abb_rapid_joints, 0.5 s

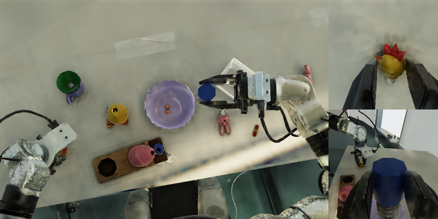R joints -52 -77 40 2 77 -9 62, 291 -88 243, 15 99 -4, 98 -15 16, 33. L joints -33 78 -30 -4 -11 50 -65, 247 272 24, 8 -10 -99, -84 -54 -2, 29. Camera 146 16 822, 21 -3 -98, -16 -99 0
T_ROB_R: MoveAbsJ [-52.0,-77.1,39.8,2.5,77.2,-9.3,61.9], vmax, fine, tool0;
T_ROB_R: g_MoveTo 33.0;
T_ROB_L: MoveAbsJ [-33.2,77.9,-29.9,-4.2,-11.3,49.5,-65.1], vmax, fine, tool0;
T_ROB_L: g_MoveTo 28.7;

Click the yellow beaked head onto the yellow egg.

T_ROB_R: g_MoveTo 0.0;
T_ROB_L: MoveAbsJ [-19.1,84.0,-7.0,-9.2,-26.4,47.5,-60.8], vmax, fine, tool0;
T_ROB_L: g_MoveTo 0.0;
